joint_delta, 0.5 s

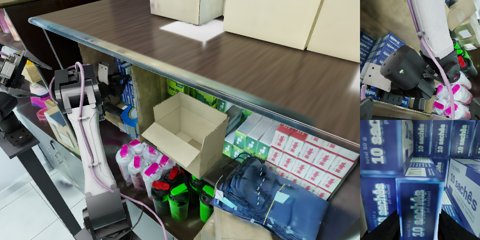R joints 62 143 83 71 58 -11, 396 118 153, 99 5 10, 5 -100 2, 32. L joints -51 12 31 -43 1 44, 121 156 242, 56 -73 -40, -75 -23 -63, 90. Camera -81 -580 611, 58 50 -65, 64 -77 -1

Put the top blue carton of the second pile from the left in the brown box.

R494467444527495501496
